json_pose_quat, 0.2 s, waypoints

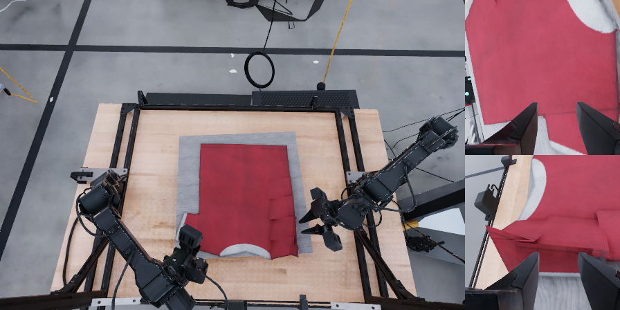R -150 -209 156, -25 74 -62, 95 6 -30, 30. L -203 114 157, 57 -43 -71, -67 25 -69, 30. Camera -296 7 1038, 40 1 -92, 2 -100 0
{"right": {"position": [-0.150, -0.209, 0.156], "rotation": [0.395, -0.660, -0.613, -0.179], "gripper": 0.030}, "left": {"position": [-0.203, 0.114, 0.157], "rotation": [0.135, -0.494, 0.780, -0.359], "gripper": 0.030}}

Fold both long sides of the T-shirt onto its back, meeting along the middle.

{"right": {"position": [-0.117, -0.204, 0.156], "rotation": [0.299, -0.767, -0.554, -0.127]}, "left": {"position": [-0.175, 0.116, 0.157], "rotation": [0.183, -0.415, 0.848, -0.275]}}
